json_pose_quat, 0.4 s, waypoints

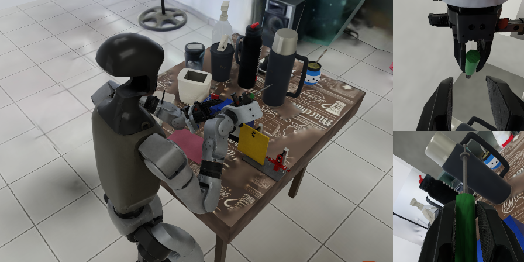R 362 -58 222, 97 25 -2, 13 -56 -82, 16. L 297 -12 186, 47 -69 55, 16 -55 -82, 29. Camera -240 -574 864, 43 56 -71, 79 -61 0
{"right": {"position": [0.362, -0.058, 0.222], "rotation": [0.398, -0.672, 0.245, -0.575], "gripper": 0.016}, "left": {"position": [0.297, -0.012, 0.186], "rotation": [0.183, -0.181, 0.438, -0.861], "gripper": 0.029}}

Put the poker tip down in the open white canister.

{"right": {"position": [0.359, -0.048, 0.227], "rotation": [0.408, -0.672, 0.230, -0.573], "gripper": 0.000}, "left": {"position": [0.297, -0.011, 0.186], "rotation": [0.184, -0.181, 0.439, -0.861], "gripper": 0.030}}
